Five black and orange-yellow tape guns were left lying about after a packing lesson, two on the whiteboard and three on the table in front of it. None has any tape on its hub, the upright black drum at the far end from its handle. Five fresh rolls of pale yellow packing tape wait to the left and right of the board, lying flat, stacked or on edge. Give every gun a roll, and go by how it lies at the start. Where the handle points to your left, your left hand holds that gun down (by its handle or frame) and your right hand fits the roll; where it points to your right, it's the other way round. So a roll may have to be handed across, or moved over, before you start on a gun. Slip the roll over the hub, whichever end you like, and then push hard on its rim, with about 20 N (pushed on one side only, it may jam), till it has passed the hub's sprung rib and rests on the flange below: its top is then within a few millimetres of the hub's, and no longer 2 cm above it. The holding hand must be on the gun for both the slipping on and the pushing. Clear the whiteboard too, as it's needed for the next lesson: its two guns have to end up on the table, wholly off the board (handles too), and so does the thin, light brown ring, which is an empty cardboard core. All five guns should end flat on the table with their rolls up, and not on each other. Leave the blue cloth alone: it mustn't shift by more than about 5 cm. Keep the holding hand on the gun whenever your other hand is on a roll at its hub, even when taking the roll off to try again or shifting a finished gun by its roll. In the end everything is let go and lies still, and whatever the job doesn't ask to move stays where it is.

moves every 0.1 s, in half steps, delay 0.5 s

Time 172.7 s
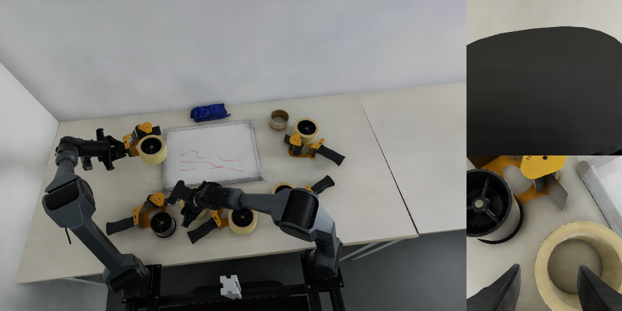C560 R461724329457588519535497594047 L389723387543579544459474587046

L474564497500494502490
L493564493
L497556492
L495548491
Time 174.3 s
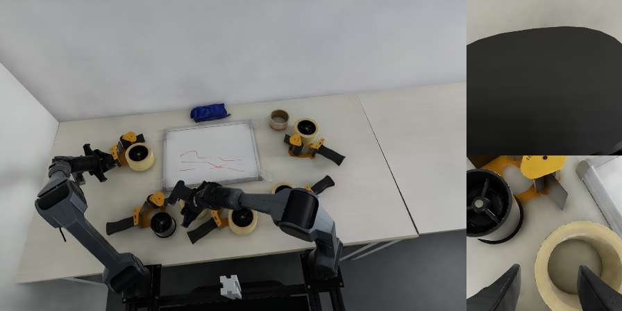C560 R461724329457588519535497594047 L374740385537578551447473580046

L499522490496504504490
L499520490
L501520490
L501518490
L501516490
L501514492
L501514492
L501514494
L501512494
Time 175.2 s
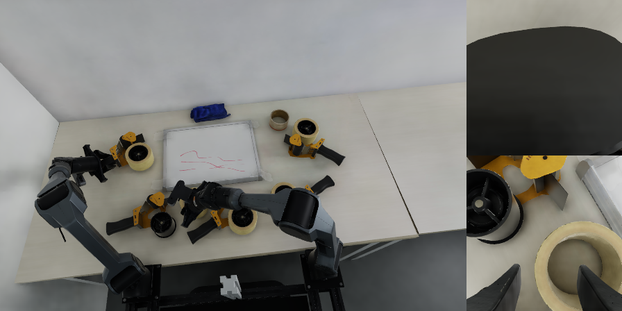C560 R461724329457588519535497594047 L374741385537578551446473580046

L501510494
L503508494
L503506494
L503504494
L502502496
L502502496
L502502496
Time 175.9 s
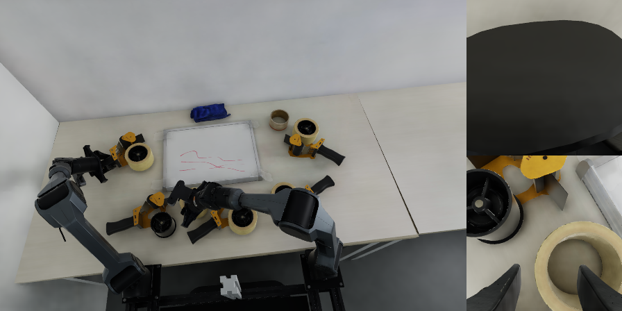C560 R461724329457588519535497594047 L374742385537578551446473580046

hold
hold
hold
hold
hold
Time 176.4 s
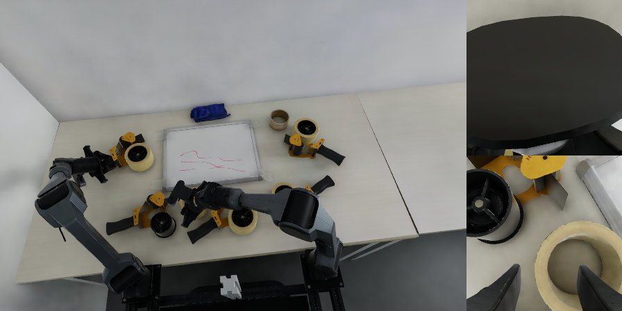C560 R461724329457588519535497594047 L374742384536578551446473580046

hold
L502498498500500498529
L502500498500500498529
L502498500500498498523
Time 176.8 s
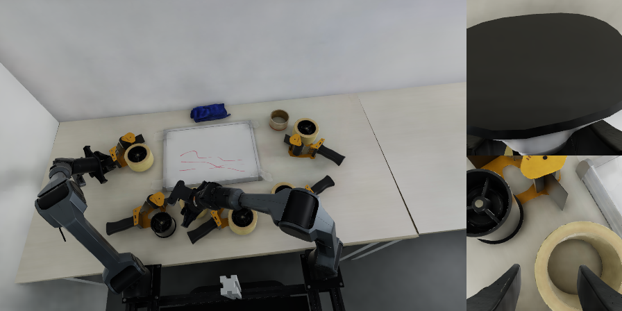C560 R461724329457588519535497594047 L373742384536579550447473580046

L496486514503486492500
L494484517503484492500
L494484515503486494500
L492486513502490496500
L486464500504494498500
